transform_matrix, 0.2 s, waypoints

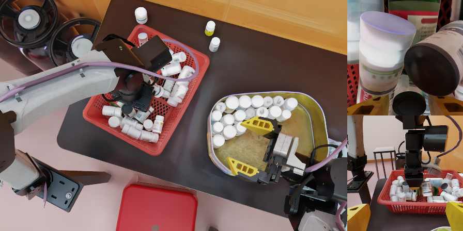R 284 -90 197, -4 100 0, 100 4 -2, 74. L 297 177 60, -1 1 -100, 5 -100 -1, 38. Camera 164 8 768, 19 8 -98, 44 -90 1
right matrix: 0.018 0.999 -0.044 0.284 0.000 0.044 0.999 -0.090 1.000 -0.018 0.001 0.197; gripper: 0.074
left matrix: 0.999 0.049 -0.011 0.297 0.049 -0.999 0.009 0.177 -0.010 -0.009 -1.000 0.060; gripper: 0.038

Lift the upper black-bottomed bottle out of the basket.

right matrix: 0.017 0.999 -0.044 0.284 0.000 0.044 0.999 -0.090 1.000 -0.017 0.001 0.197
left gripper: 0.022
